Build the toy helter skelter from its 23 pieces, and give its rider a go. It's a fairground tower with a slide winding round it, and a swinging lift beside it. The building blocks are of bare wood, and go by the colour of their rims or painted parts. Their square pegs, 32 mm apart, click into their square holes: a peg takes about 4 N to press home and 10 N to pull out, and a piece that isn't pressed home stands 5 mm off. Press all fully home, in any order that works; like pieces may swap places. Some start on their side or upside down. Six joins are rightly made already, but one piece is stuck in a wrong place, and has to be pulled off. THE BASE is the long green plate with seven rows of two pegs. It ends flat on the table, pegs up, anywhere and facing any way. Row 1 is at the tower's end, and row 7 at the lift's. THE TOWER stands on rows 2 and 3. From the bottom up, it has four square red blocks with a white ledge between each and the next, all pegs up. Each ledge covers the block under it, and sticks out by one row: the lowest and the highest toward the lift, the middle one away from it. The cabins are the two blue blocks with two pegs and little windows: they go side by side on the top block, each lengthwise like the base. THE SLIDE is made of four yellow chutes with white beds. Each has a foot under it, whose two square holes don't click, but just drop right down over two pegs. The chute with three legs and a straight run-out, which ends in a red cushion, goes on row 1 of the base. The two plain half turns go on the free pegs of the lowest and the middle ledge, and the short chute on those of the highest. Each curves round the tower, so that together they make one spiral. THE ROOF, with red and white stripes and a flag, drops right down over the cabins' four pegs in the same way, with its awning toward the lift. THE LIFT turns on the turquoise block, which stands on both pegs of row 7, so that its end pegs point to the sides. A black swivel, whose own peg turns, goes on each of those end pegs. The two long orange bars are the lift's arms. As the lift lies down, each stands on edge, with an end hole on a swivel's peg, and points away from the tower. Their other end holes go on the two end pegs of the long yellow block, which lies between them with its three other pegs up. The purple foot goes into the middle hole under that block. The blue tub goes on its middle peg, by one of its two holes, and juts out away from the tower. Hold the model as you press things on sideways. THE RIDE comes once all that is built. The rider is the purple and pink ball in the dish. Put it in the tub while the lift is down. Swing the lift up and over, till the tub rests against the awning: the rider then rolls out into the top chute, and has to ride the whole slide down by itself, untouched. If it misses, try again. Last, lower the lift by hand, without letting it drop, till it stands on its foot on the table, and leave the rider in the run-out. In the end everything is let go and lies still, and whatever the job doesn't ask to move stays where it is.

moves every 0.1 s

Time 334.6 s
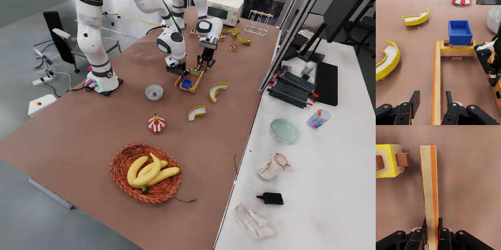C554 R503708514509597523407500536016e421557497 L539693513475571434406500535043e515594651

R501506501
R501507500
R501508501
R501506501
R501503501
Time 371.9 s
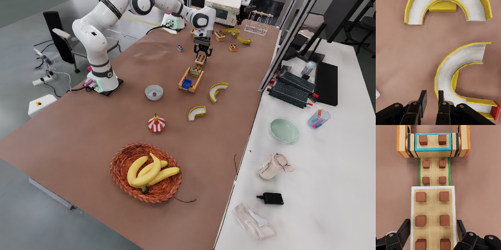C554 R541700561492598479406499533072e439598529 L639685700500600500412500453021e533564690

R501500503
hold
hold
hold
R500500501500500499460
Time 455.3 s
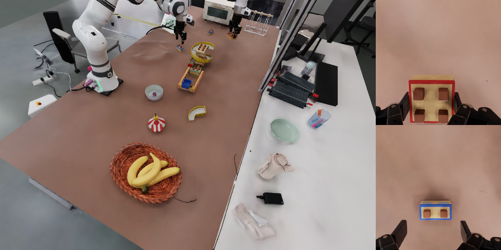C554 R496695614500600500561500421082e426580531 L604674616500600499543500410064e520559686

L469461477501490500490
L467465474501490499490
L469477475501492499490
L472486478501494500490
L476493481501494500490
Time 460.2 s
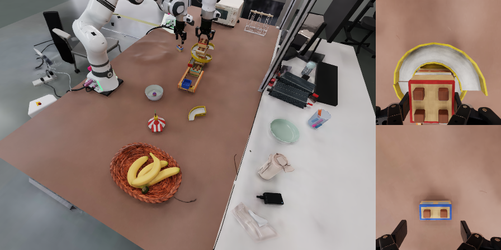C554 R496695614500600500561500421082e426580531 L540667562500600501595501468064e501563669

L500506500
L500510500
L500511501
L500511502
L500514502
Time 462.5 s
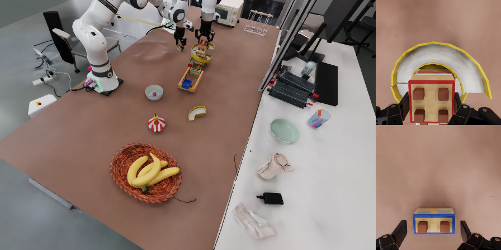C554 R496707614499600500561501421082e429586533 L540670562499600501595501468064e501564669

R501507500
R501506500
R501507501
R501508501
R501505500
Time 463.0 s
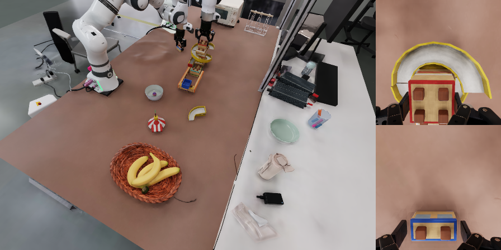C554 R496710614499600500561501421082e429588534 L540670562499600501595501468064e501564669

R501502500
hold
hold
hold
R501499499500501499460
R500499499500501499460
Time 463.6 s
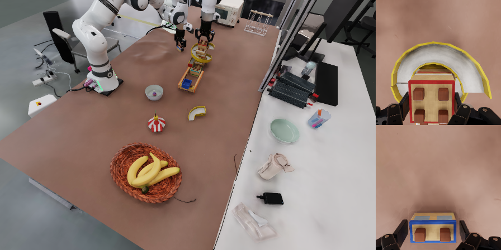C554 R496710614500600500560500420074e429588534 L540670562499600501595501468064e501564669

R500499499500500500460
R499500500500500500460
R500500500500500500460
R500500500500500500460
R500500500500500500460
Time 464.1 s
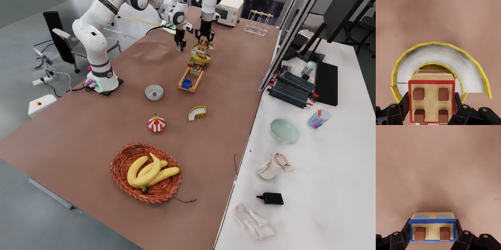C554 R496710614500600500561500420064e429588534 L540670562499600501595501468064e501564669

L500500500500500500517
L500500500500500500517
L500500500500500500517
L499499499499500500512
L499483503
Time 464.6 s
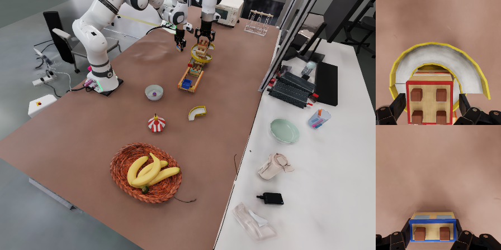C554 R496710614500600500561500420064e429588534 L540670562500600501595500468081e501563669

L501471510
L503464515
L506482524501505500500
L508502531501509501500
L510509536501510501500
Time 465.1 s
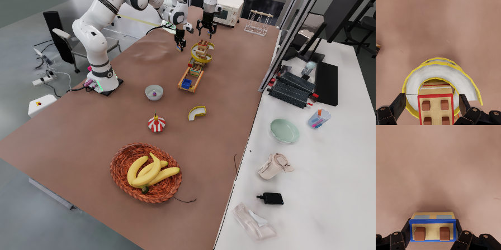C554 R496710614500600500561500420064e429588534 L543661573499600502592502460081e501557678

L507502524500506501500
L504502523500507501500
L506508527500510501500
L510511535500510501500
L507505525499507501500
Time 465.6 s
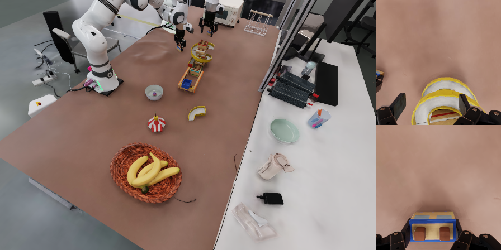C554 R496710614500600500561500420064e429588534 L547664588498600503584504446081e501552687

L505504523500507501500
L506507527500509501500
L510510535500510501500
L507505525500507501500
R502486499500501500490 L505505523500507501500
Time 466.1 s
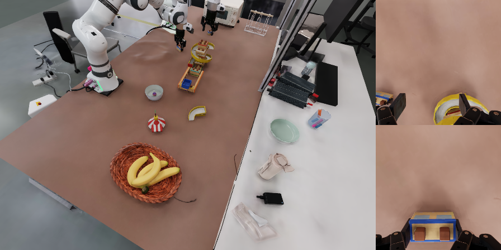C554 R496710614500600500560500420064e429587534 L551667601496600505575506434081e501549694

R503472497500502500490 L507507526500509501500
R503463495500503501490 L510509536500510502500
R501475495 L507506525499507501500
R503481494500503500490 L505505522500507501500
R506478492500505500490 L506508527500509501500
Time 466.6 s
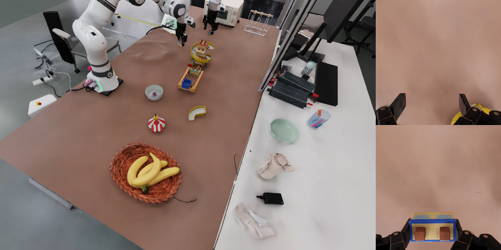C554 R498698612500600500557500418064e427582531 L554671613495600506565507425081e501547699

R507467490500507500490 L510509536500510502500
R504475492500505501490 L507505525499507501500
R504480493500504501490 L505505522500507501500
R506478492500505500490 L507507526500509501500
R509467489500507500490 L510510536500510502500
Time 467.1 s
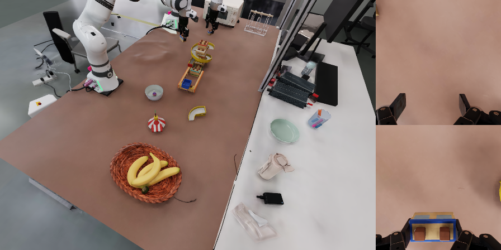C554 R502684608501600500548500412064e425576527 L558675629493599508552510415081e501546705

R505475492500505501490 L507505525499507501500
R504480494500504501490 L505505522499507501500
R507478493500505500490 L507507526500509501500
R509467490500507500490 L510510536500510502500
R505475492500505501490 L506506524499507501500
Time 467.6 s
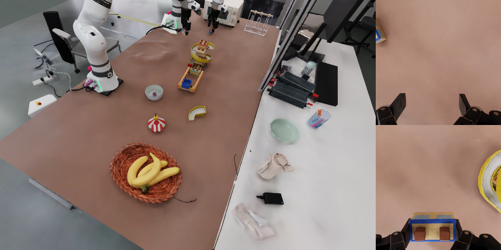C554 R507668604501600500538500407064e423571524 L562679645492599509537511408081e500545711

R506481492500504501490 L505505522499507501500
R509480490500505500490 L507507527500509501500
R512469486500507500490 L511509536500510502500
R506477490500505501490 L507506523499507501500
R510485488500504501490 L504505519499507501500
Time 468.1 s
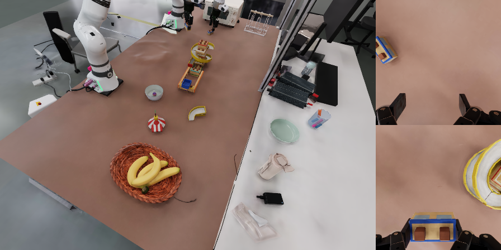C554 R511656598500600500529500404064e423569521 L566682658491599510522512403081e500544715

R517488483500506500490 L505506523499510502500
R523481476500507500490 L509508532499511503500
R511487486500504501490 L506504519499506501500
R510495487500504501490 L503504514500506501500
R517500482500506500490 L504505518500510502500
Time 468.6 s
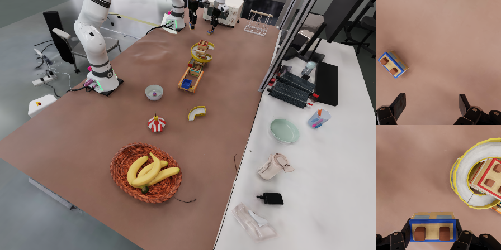C554 R518651591500600500520500402064e425569519 L568685668490599511508512401081e501544717

R525497474500507500490 L507507526500511503500
R523498475500507501490 L508507525499512502500
R521499478500508501490 L506507522499514502500
R516501484500506500490 L504506517499510502500
R516500482501507500490 L505505518499510503500
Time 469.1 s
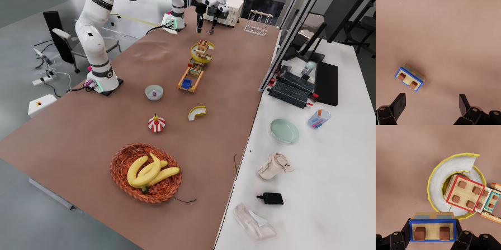C554 R531650577500600500506500400064e430572516 L572688681487598513484511402081e502544718

R517500482500509500490 L505506518499514503500
R522500478500511500490 L506507522499516504500
R520501479500511501490 L506506520499516504500
R515500484500510500490 L505505516499516504500
R514499485500510500490 L505506515499516504500
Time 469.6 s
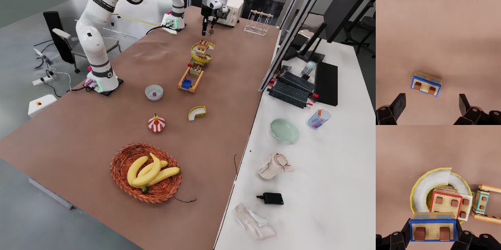C554 R540650567501600499486499401064e434576514 L574691691485598515455507411081e505545717

R513501486501510500490 L504505513499516504500
R513503487501510501490 L503505512498516505500
R507502493500506501490 L501503507499509503500
R505503495500506500490 L500505504499508503500
R504504494500507500490 L498506501499512503500
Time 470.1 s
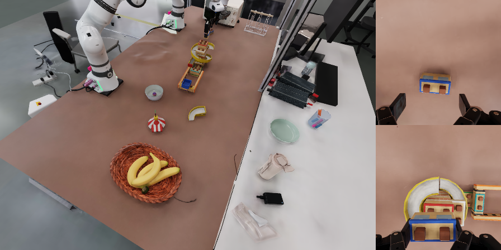C554 R545652562500600499472500404064e437578513 L575694695482597517435502424081e507546715

R505504493500505500490 L499506501499509503500
R502505497 L501503499499503501500
R499506501
R498508501
R498508500
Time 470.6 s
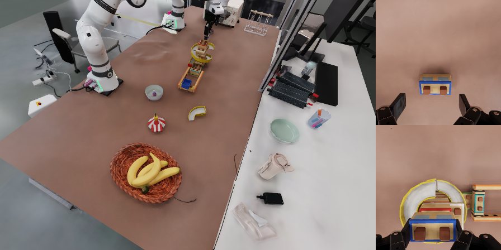C554 R545655561500600499469499405064e437579513 L575695695482597518431500428081e508546714

R498506500
R498505500
R499503500
hold
hold
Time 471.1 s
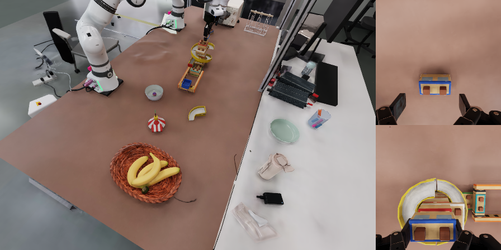C554 R545657561500600499469499405064e436578513 L575695695481597517431500428081e508546714

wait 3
R498503501
R497506501501501500490
R497506501
R499504500
R500503500
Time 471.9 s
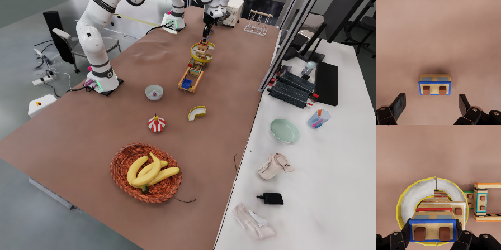C554 R544659561500600500468500405064e436577513 L575695695481597517431500428081e508546714

R500504500
R501505500
R501504501
R500504501
R500505501
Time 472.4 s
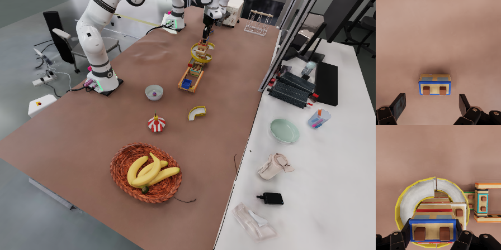C554 R544661561500600500468500405064e436577513 L575695695481597517431500428081e508546714

R500507500
R500509500
R499511500
R499513500
R499511500
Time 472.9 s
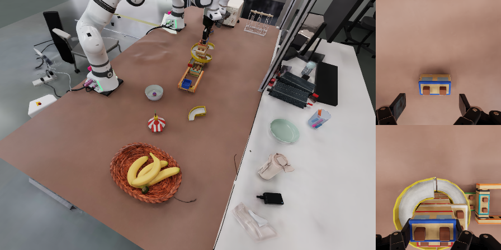C554 R544662561501600500468501405064e436577513 L575695695481597517431500428081e508546714

R499509500
R499509500
R499505500
R500501501
hold
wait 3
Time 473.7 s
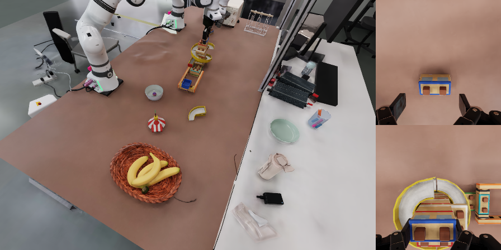C554 R544662561501600500468500405064e436577513 L575695695481597517431500428081e508546714

hold
hold
hold
L497512503
L495521504
L494525505
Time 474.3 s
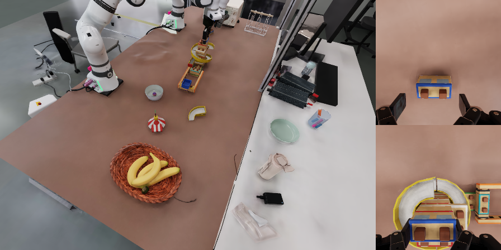C554 R544662561500600500468500405064e436577513 L573701697481597518431500427081e511547711

L498512502
L499507501
L498508501
L497512502
L498510501
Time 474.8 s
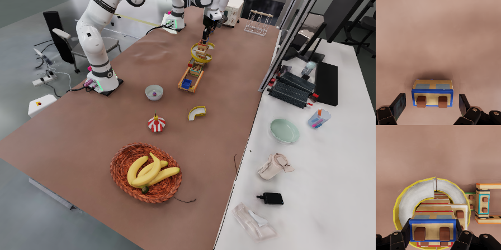C554 R544662561500600500468500405064e436577513 L572706698481597518431500428081e514549707

L499507501
L499506501
L499507501
L499508501
L499505501
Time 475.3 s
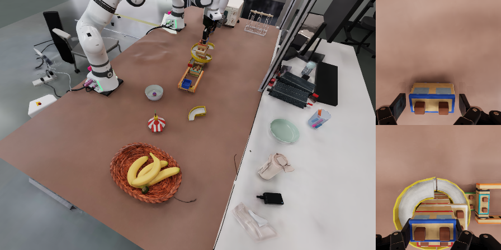C554 R544662561500600500468500405064e436577513 L571709698482597518431500428081e516550705

L499502500
hold
hold
hold
hold
L500499500500501501460
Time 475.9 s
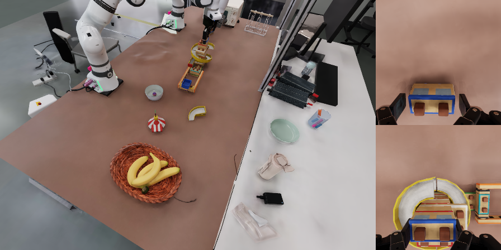C554 R544662561500600500468500405064e436577513 L571710698482597518431500428080e517550704

L500499500500501501460
L501499500500500500460
L500500500500500500460
L499500500500500500460
L500500500500500500460
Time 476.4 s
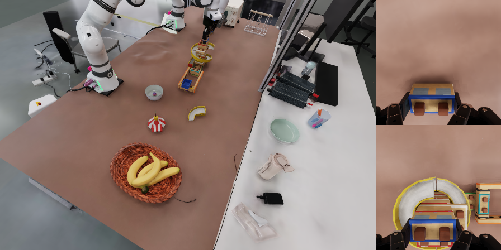C554 R544662561500600500468500405064e436577513 L571709698481597518431500428064e516550705

L500500500500500500460
R500501500500500500514 L499486496500502500490
R500501500500500500511 L498471493499504500490
R500501500500500500511 L497465493499504500490
R500499500500500499505 L496469492498510500490
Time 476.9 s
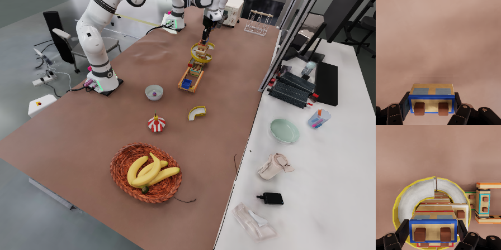C554 R544663562500600500468500405075e436577513 L571699695483597517426498433064e508546713

R501498499 L494473486497516500490
L495481487497510500490
R500477496 L495479488497510501490
R500454493 L495477486497516501490
R496458479 L493472481497516500490
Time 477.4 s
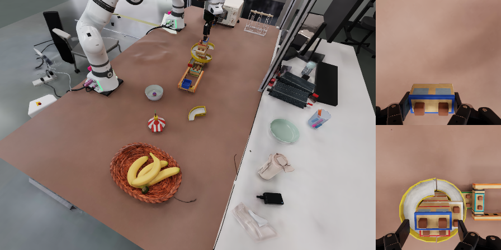C554 R544651560501600500468501405075e434575512 L568686687487598514411494455064e499544722

R495484467500498501500 L495475486497512500490
R497505461 L497482490498511500490
R499501478 L497489492499508500490
R495494480501498500500 L496487491499508500490
R495499474500497500500 L497484490498510500490
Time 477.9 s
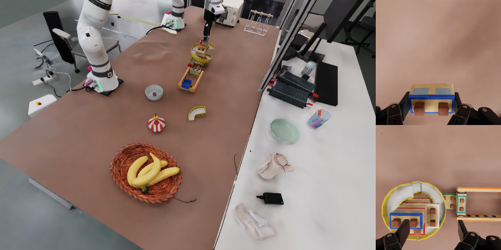C554 R543649545500600500471500404075e431568506 L567678681489599512404493472064e493544729

R496502461500497500500 L496479487498511500490
R498500474 L497485492499507500490
R496499479500498500500 L497488492499508500490
R496501474 L497485489499511500490
R496500462500498500500 L495479486498511499490
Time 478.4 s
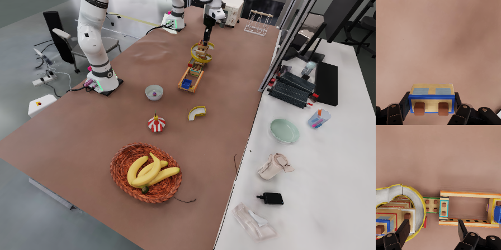C554 R542649528500600500474500403075e428563500 L565669675492599511401493490064e489544734

R497499473 L497485492499507500490
R497500479501498499500 L497487493499508500490
R497501475500497499500 L497485490499511500490
R496500462500497500500 L496479485498511499490
R497498473 L496486492499507500490
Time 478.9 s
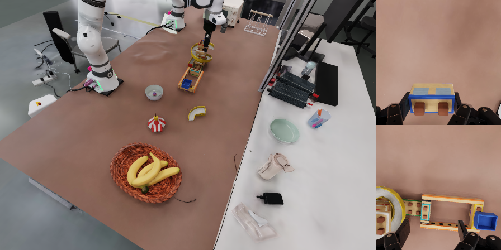C554 R541649513501600500478500402075e425560495 L564661669495600509400495507064e486545738

R497500478500498500500 L496488492499508500490
R495501475 L496485488499511500490
R495500462500498500500 L495479484499511499490
R497499473 L496486491500507500490
R497500479501498500500 L496490489499508500490
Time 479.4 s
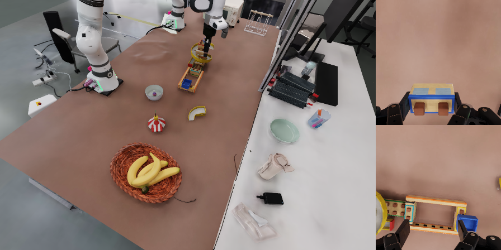C554 R539649499500600500481500402075e423558491 L562653664498600508403496524064e484545740

R497500475500497500500 L495489485499511500490
R496500462500497499500 L494484480498511499490
R497499474 L496489488499507500490
R496500480501498500500 L496492488499508500490
R497500475 L495492484500511500490
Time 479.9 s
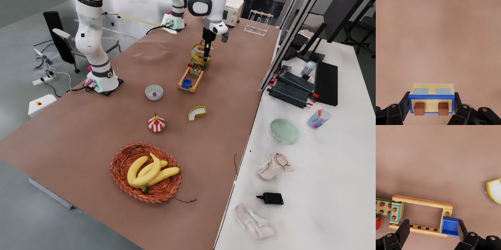C554 R538649485500600500485500401075e422557488 L560648656501600505409498541064e485545740

R496500462501498500500 L493490477499511499490
R497500474 L496494485500507500490
R497501481500498500500 L496497486500507500490
R497501475500497500500 L495497481500510499490
R496502461 L492496475499512499490
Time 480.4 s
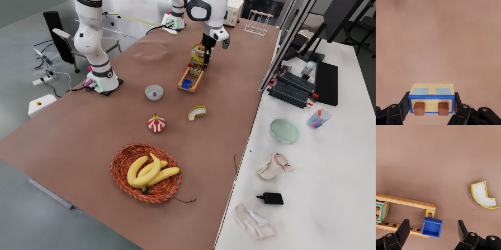C554 R536649469500600500488500401075e422557484 L557645646504600504418501557064e487545738

R498501473500498500500 L496498484499508500490
R499507481 L497499485499508500490
R499513479500497500500 L495499480500511499490
R497517465 L492500473500512498490
R499510478 L496501483500507499490
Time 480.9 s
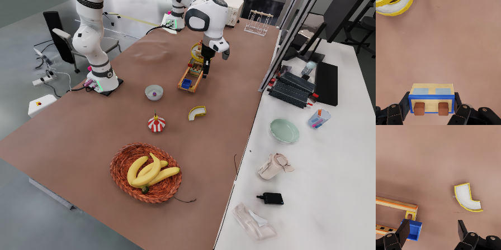C554 R535654455500600500491500400075e423558480 L554644637506600503428502570064e489544733

R500513488500498499500 L497500483499508499490
R500522487500496499500 L494500477499513499490
R498526480 L492501474500512498490
R499526483500498500500 L493502472501512498490
R500524490500496500500 L493500469500515498490
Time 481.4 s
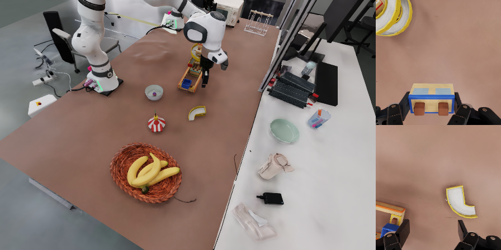C554 R535665447500600500496500400075e427560478 L550644624510600500447505584064e491543727

R500520494 L494499477500511499490
R500520492500498499500 L494501477501511498490
R500518493501497499500 L494500473500515497490
R500516495 L493501475500511498490
R501518493500497500500 L494503476501510498490
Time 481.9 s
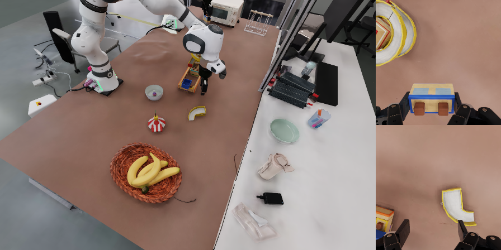C554 R534676443500600500501500400075e430564477 L547645611513599498467506594064e492543718

R501516495500496500500 L495501473501515498490
R501513496 L493501476501511498490
R500514494500498500500 L494504476501511498490
R500513495500497499500 L495502473501516496490
R500516495500496499500 L491503466501518496490
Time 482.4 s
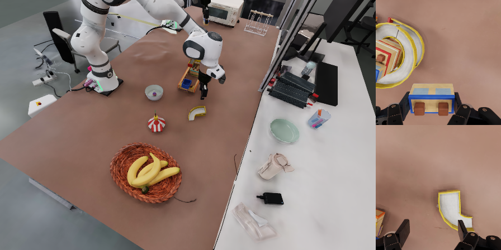C554 R534683440500600500506500400075e433566476 L543645598517598495493506600064e494544710

R500517495501496499500 L491505467502518496490
R501513496501496500500 L495504472502518496490
R501511497500496500500 L494503475502518495490
R502511498500496500500 L493504475502518495490
R501511499500496500500 L495504476502518495490
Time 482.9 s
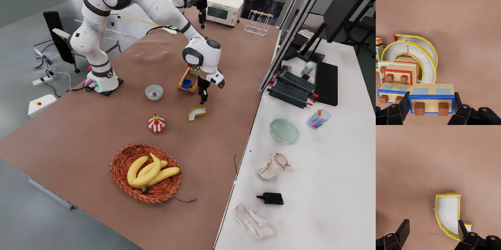C554 R534690439500600500514500401075e435569474 L539648584523597492528501596064e494546699

R500506499 L496504476502510497490
L494504474
L493505474
L494505476
L496506479
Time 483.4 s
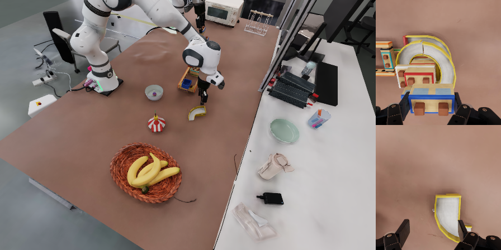C554 R534691438500600500515500401075e436569474 L536650573524597492533500594064e495550690

L496507481
L496508484
L497505488
L499502493
L500504496
